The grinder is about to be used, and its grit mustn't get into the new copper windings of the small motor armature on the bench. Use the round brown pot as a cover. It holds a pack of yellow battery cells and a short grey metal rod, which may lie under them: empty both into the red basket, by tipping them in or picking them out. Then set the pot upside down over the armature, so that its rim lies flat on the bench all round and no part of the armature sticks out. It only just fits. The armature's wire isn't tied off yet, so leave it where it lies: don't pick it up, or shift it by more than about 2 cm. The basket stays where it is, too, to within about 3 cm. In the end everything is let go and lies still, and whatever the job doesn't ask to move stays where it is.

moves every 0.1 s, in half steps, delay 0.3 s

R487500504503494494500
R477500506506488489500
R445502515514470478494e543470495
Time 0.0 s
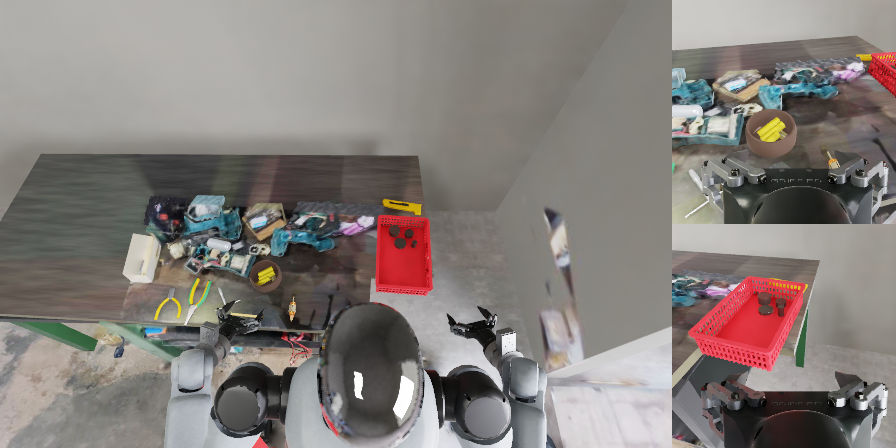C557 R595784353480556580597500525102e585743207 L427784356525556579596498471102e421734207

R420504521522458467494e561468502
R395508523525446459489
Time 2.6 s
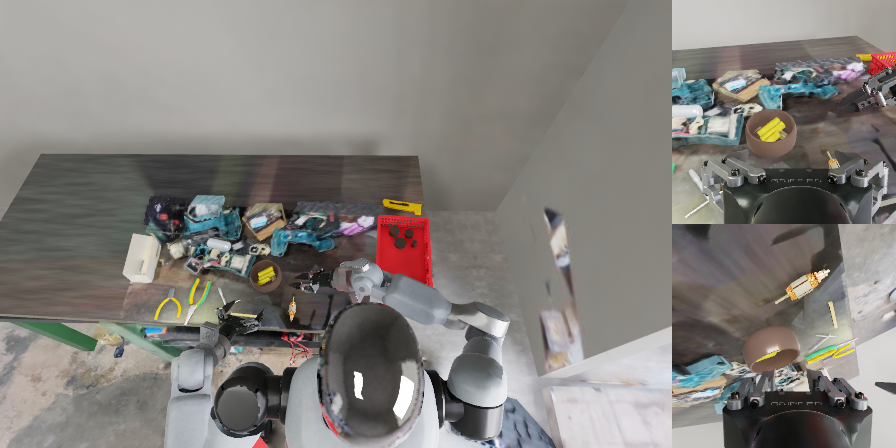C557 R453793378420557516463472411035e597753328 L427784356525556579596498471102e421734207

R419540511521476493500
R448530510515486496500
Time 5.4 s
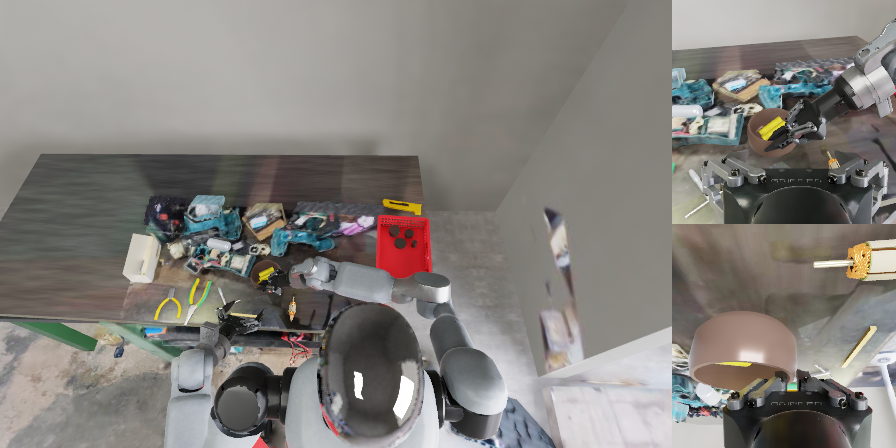C557 R422812381422563507492501400011e565745346 L427784356525556579596498471102e421734207

R521436507
R504466503e513480510
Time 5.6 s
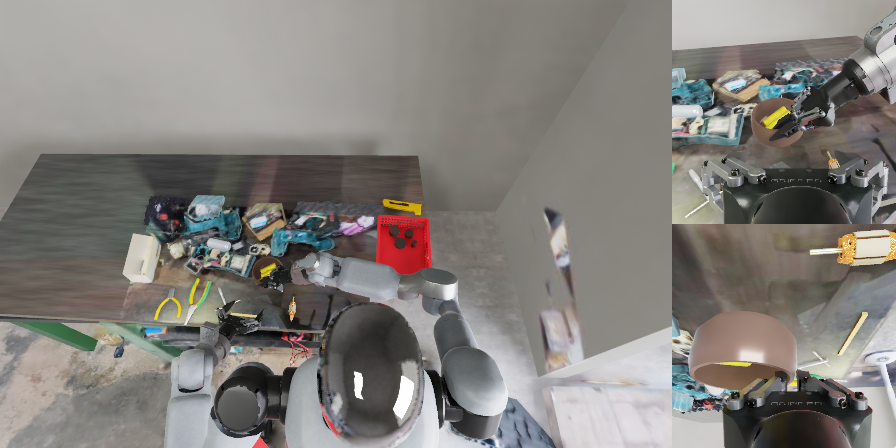C557 R425803381423563507492501400011e569742347 L427784356525556579596498471102e421734207

R494486497e501488506
R496490501
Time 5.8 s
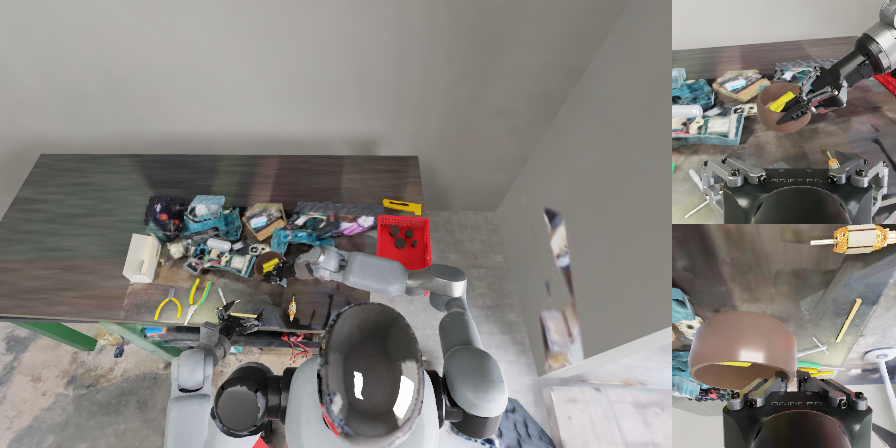C557 R428795382422563507492501400011e573740349 L427784356525556579596498471102e421734207

R495490503
R495490503
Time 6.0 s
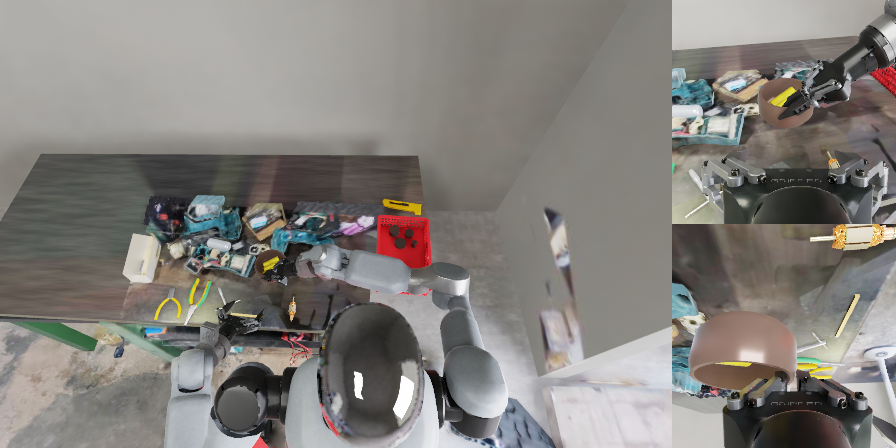C557 R429794382422562507492501400011e574738349 L427784356525556579596498471102e421734207

R495490503
R496490501
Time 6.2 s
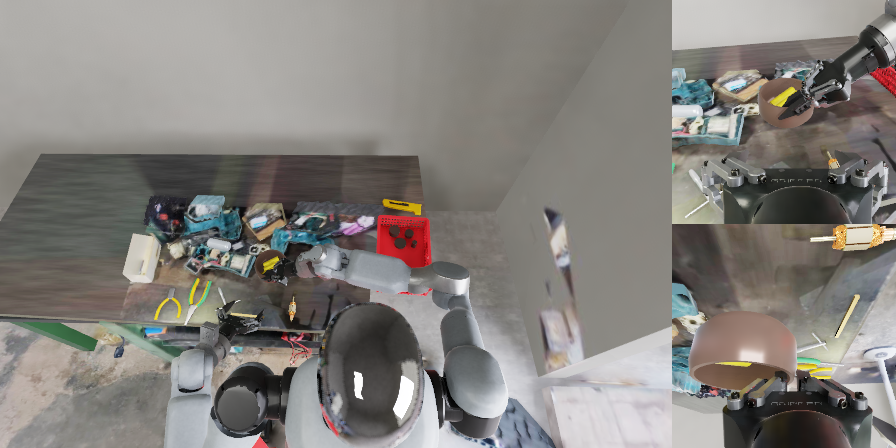C557 R429793382422562507492501400011e574738350 L427784356525556579596498471102e421734207

R496490501
R498492502
R509490506502504502490
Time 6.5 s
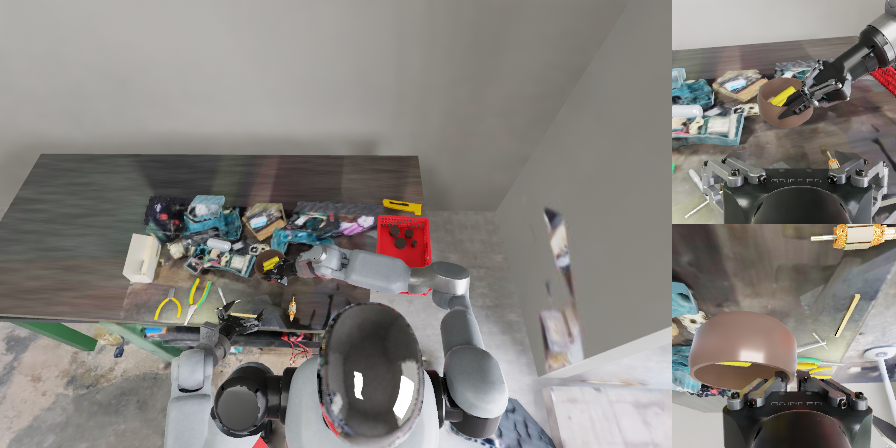C557 R429793382422562507492501400011e574738350 L427784356525556579596498471102e421734207

R523486508502508502490
R556480515500520500490 Le478478498
R582474519498530500490e576500480 Le472472497
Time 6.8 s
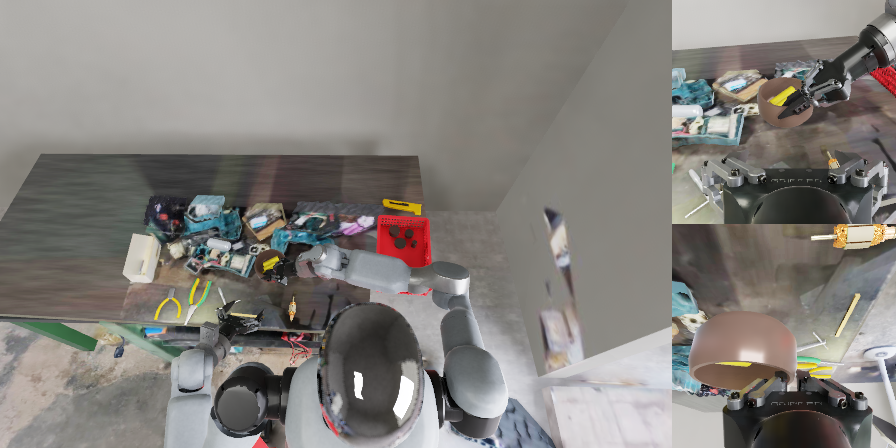C557 R429793382422562507492502400011e575738349 L427784356525556579596498471102e421734207

R608472524500536502490e596500469
R619474525500540500490
